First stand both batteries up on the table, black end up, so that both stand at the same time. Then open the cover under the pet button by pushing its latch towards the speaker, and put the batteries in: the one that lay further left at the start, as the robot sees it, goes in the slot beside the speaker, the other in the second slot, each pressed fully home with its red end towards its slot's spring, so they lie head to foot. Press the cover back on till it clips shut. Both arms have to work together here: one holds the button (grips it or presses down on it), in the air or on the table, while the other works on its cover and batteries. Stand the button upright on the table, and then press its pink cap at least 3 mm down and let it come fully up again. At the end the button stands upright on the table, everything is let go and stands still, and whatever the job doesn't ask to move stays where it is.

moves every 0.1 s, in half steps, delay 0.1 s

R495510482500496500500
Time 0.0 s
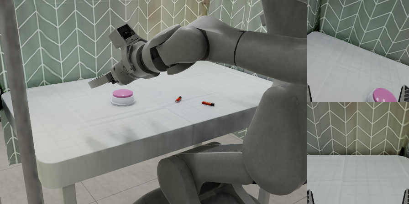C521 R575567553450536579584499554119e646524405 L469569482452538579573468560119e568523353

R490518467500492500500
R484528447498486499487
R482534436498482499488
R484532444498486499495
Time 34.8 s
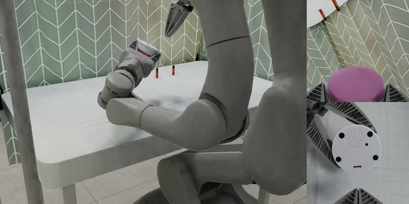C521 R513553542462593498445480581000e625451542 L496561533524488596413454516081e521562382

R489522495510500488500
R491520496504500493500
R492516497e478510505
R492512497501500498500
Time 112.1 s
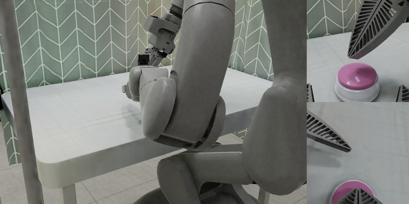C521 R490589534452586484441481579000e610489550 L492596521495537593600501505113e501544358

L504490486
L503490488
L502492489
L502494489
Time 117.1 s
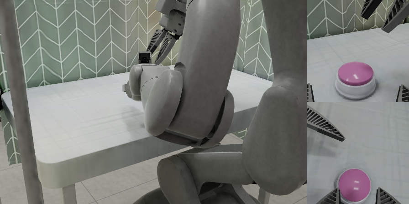C521 R500574538451586484441481578048e622482550 L493593517495537593600500505113e502540354

hold
hold
hold
hold
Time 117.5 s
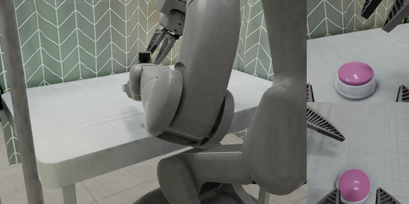C521 R500574538452586484441481578048e622482550 L493593517495537593600500505113e502540354

hold
hold
hold
hold
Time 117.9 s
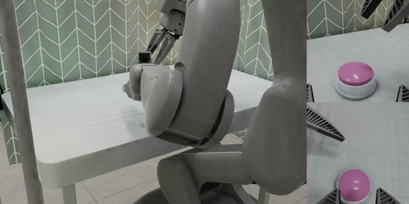C521 R500574538452586484441481578048e622482550 L493593517495537593600500505113e502540354

hold
hold
hold
hold
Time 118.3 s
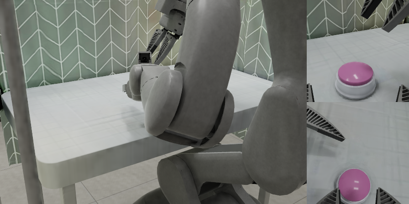C521 R500574538452586484441481578048e622482550 L493593517495537593600500505113e502540354

done
